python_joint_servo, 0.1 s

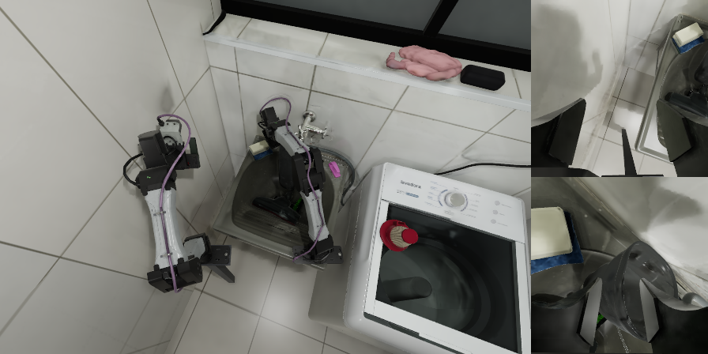R joints 21 132 113 -42 18 -9, 517 -90 87, 55 -11 -83, 33 -88 34, 46. L joints 16 58 75 -50 14 9, 278 270 319, 85 -2 -53, -1 -100 1, 87. Camera -192 -15 985, 50 0 -87, 0 -100 0
right.servo_j([0.369, 2.297, 1.980, -0.736, 0.313, -0.159])
right.gripper.move(0.046)
left.servo_j([0.272, 1.010, 1.304, -0.874, 0.247, 0.150])
left.gripper.move(0.087)

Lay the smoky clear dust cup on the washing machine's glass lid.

right.servo_j([0.369, 2.308, 1.998, -0.734, 0.313, -0.159])
right.gripper.move(0.045)
